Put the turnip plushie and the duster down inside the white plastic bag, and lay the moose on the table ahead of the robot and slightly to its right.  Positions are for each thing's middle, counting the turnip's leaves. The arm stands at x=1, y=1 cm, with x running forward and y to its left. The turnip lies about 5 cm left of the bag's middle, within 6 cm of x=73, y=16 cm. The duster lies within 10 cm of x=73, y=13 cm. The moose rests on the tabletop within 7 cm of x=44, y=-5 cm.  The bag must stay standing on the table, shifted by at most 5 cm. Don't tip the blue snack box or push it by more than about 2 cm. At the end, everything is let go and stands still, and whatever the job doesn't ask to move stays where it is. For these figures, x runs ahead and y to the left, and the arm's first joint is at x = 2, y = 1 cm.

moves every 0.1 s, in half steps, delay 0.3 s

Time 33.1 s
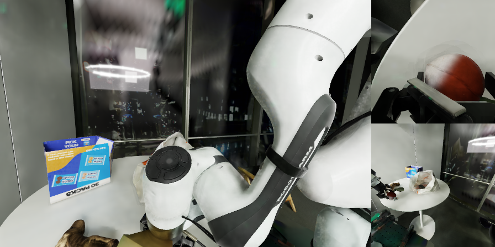C508 R492602343496590543408480533080e573459305

R501496506502500499460
R502476504504486494460
R503454501503474488490
R507436501505462482490
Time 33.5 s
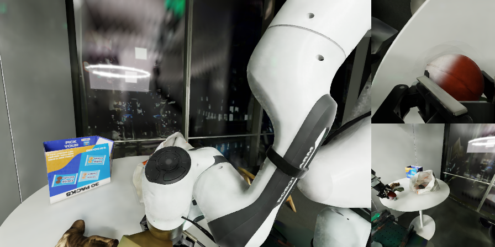C508 R492602343497590544408480533069e574459305

R512428501503456479490
R520428510503452479490
R525426521503450479490
R535428532505450478490
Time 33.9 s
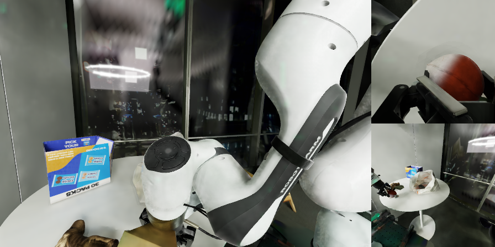C508 R492595344497589545403486522069e579457305

R541432540507450477490
R546434545507452477490
R548438550504452476490
R550442554504452476490
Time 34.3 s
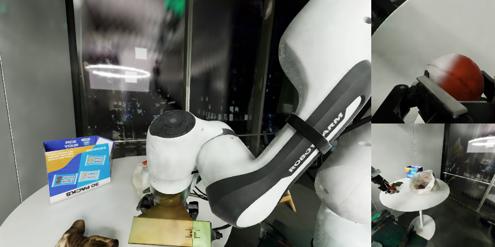C508 R493584347496589545400497498069e590457302

R551444558504450476490
R554448558504450476490
R555452560504450476490
R557454564506452475490
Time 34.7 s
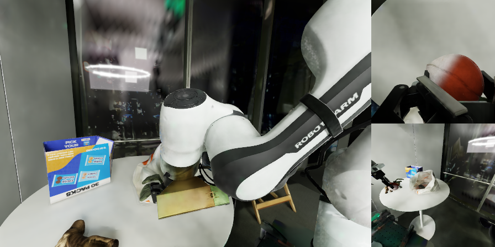C508 R498573356496588547405511471069e601458300

R556456567506452475490
R556458571508450474490
R555462574508450474490
R554466576510450475490
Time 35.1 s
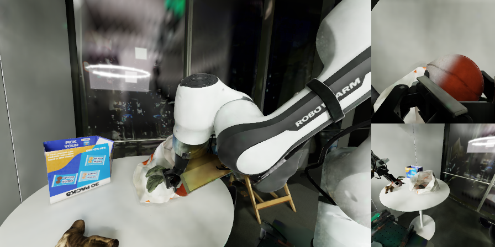C508 R503566364495588547414521453069e609459299

R555468578510450475490
R553472579510448475490
R550476578510448475490
R547480580509448478490
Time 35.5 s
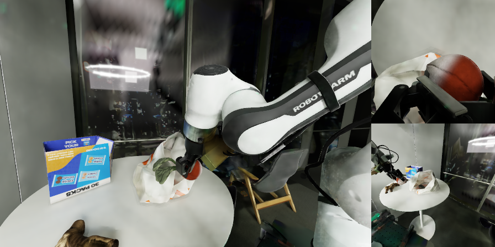C508 R510558376494587549431532435069e615460299

R542484580509448478490
R537488582510448480490
R533492584512446479490
R529498586513446481490
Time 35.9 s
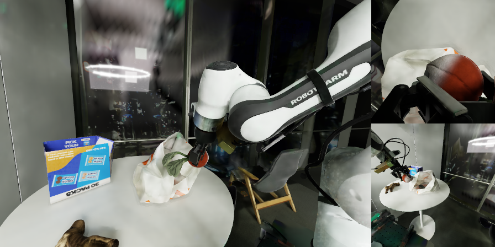C508 R517552389494585552453543423069e619462300

R528502587513446481490
R521510587514448482490
R517516587514448482490
R508526587514448482490
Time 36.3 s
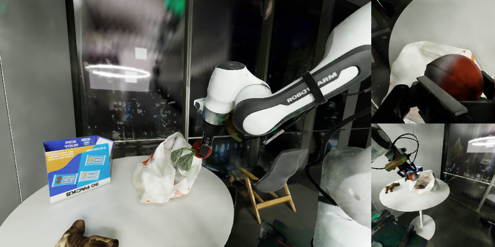C508 R522547403489583555481552417069e621462302

R502534588514448482490
R489542589514446482490
R481546591516446482490
R469552585515452484490
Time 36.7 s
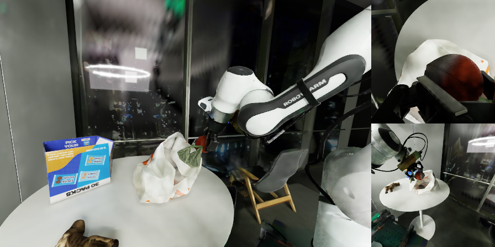C508 R525546414483580558502559419068e620460305

R463556575512458488490
R461558563509464491490
R465552548506472493490
R468548535504478494490
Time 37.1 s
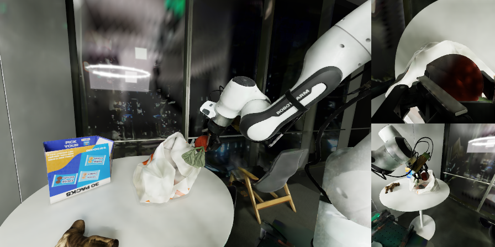C508 R525549427475576560527565429068e612457313

R470544525503480496490
R468538517502484499490
R470538512501486502490
R471538509499488503490
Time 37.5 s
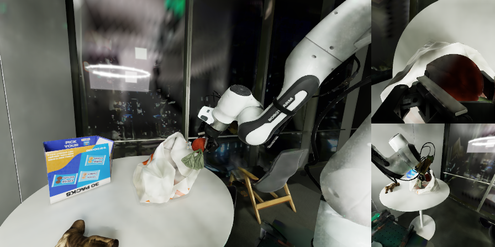C508 R522553433472575560537566435068e604454321

R473538508499490503490
R475538507497490504490
R476536505495492504490
R480532500493492503490
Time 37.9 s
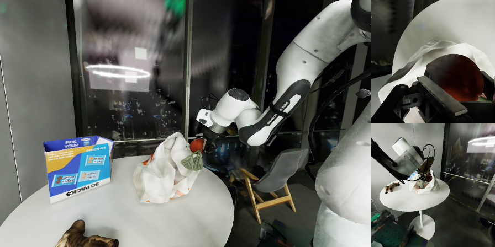C508 R520555435470573561542568440068e598454325

R482530495493494503490
R485526492493494503490
R486524489493494503490
R489524490493496503490
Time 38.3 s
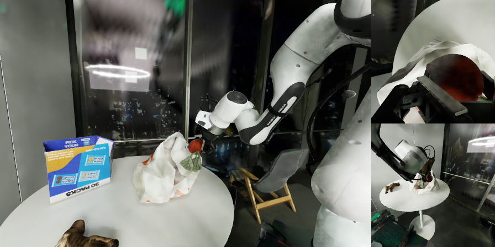C508 R518557437469572562543569442068e595454328

R491522491493496503490
R496516495
R499508498
hold
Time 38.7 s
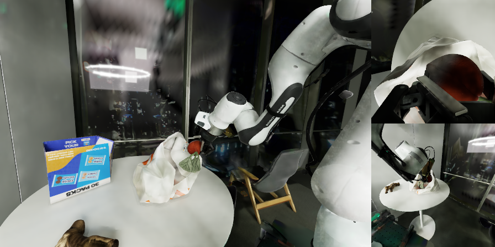C508 R517559436467573560544568441068e594454329

hold
R500496500
hold
hold
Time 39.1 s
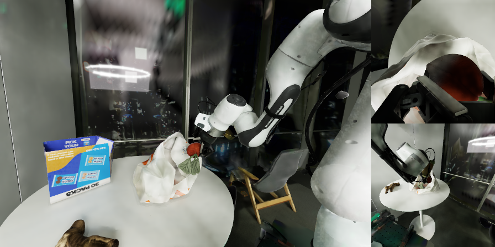C508 R516560436466574558544567440068e593454331

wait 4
R483502501
R466506507
R450512511498500501490
R439518516
R434526520496500502490
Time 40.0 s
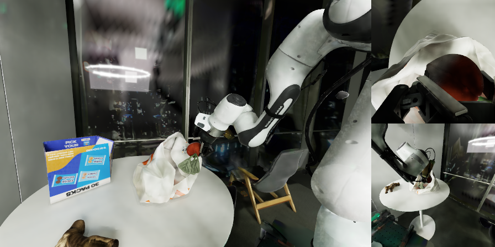C508 R515560436465574558544567441068e592454332

R433528523
R433530523496500502490
R431530524496500500490
R432532521495500503490
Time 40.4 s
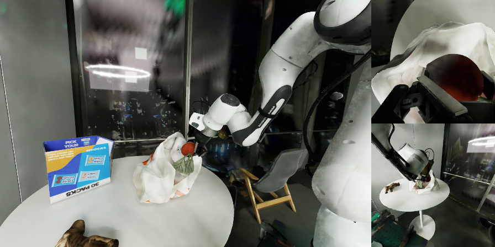C508 R507561437463574557544567440068e589454336

R432534519495502503490
R433536516493500503490
R432538515491500504490
R437544508488502508490
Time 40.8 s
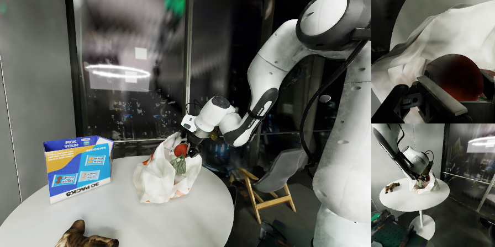C508 R499563438461574554544567440068e584456341

R441550501485500509490
R453556494480502514490
R461560487475506516490
R467564487473510517490
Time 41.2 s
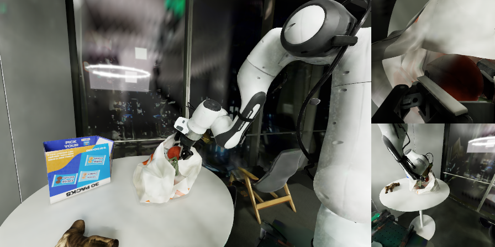C508 R489569439459576551542565437068e579459348

R470566488471514518490
R466564494473516517490
R462562498473518517490
R455558503475520516490
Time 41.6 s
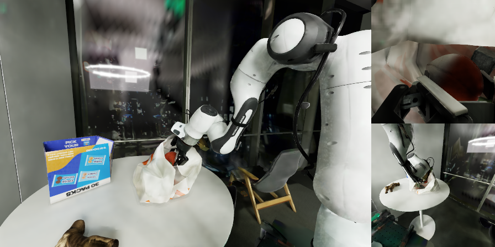C508 R485576437455578544537561430068e575461354

R450556506476520514490
R445552510477520513490
R445550515477520513490
R449546519480520509490
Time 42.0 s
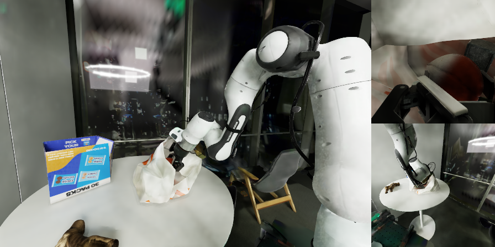C508 R481584436453580538527554420068e571465360

R454542520484518508490
R460536519486514504490
R473526513490512502490
R477524513492510502490e493520523
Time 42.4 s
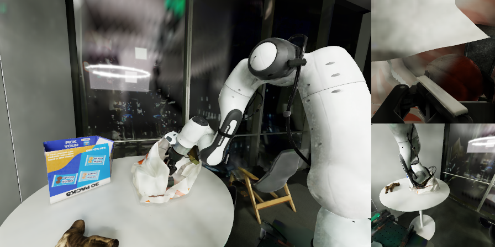C508 R474589436451580534517547413068e569470367

R483522510493510499490
R482524509493508499490
R481524507495506498490
R483526506495506498490
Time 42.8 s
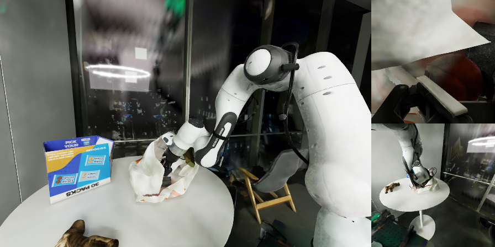C508 R470592438450580533512544411068e568473371

R486528507495506498490
R488528503494504496490
R491526500494504496490
R495526498496502495519
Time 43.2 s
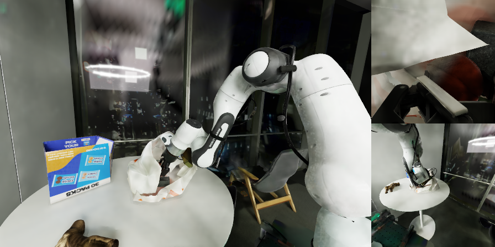C508 R467592439450580533508542410068e567475372

R499526498496502495519
R501526497497502495519
R501524497497502495513
R500514500
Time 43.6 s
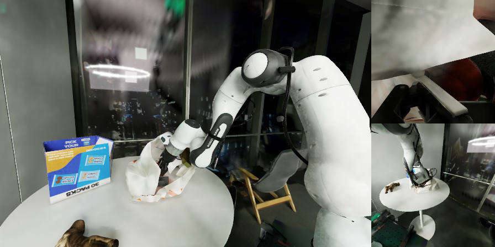C508 R466593440450580533507541409071e567475373

R496504502
hold
hold
hold
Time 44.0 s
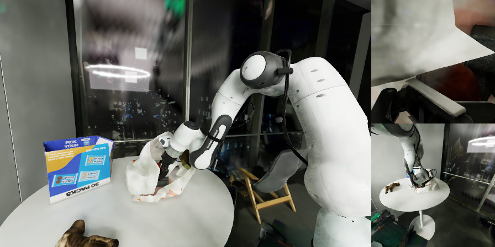C508 R466596440452582532507540409087e566477374

hold
hold
R506484493506500499500
R510468484512498497500
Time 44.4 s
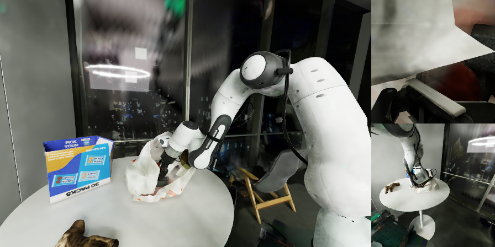C508 R466596440452582532507540409087e566477374

R520452482515494495500
R531438481518492496500
R542430482517490499500
R555430481515488499500
R561432475513490498500
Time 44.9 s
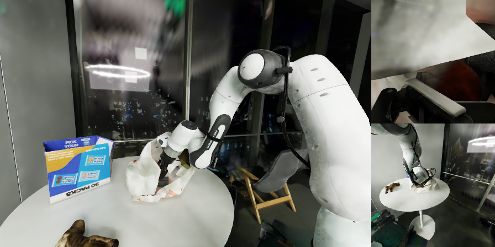C508 R465593439454581536511545411087e564474370

R561434471511490499500
R563434466511490499500
R563434461511490499500
R566432453508492498460
